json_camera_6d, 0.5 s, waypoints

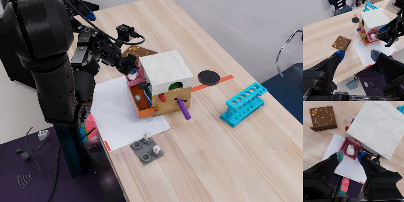R -68 -103 962, 42 28 87, 76 42 -50, 36. L -191 -244 987, 82 40 40, -2 72 -69, 71. Camera 771, 0 -69 -73
{"right": {"position": [-0.068, -0.103, 0.962], "rotation": [0.499, -0.866, 0.036, 0.759, 0.417, -0.500], "gripper": 0.036}, "left": {"position": [-0.191, -0.244, 0.987], "rotation": [0.567, -0.560, -0.604, -0.019, 0.723, -0.690], "gripper": 0.071}}

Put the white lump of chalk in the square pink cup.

{"right": {"position": [-0.021, -0.097, 0.848], "rotation": [0.606, -0.781, -0.151, 0.741, 0.623, -0.252], "gripper": 0.059}, "left": {"position": [-0.191, -0.244, 0.986], "rotation": [0.567, -0.560, -0.603, -0.020, 0.723, -0.690], "gripper": 0.071}}
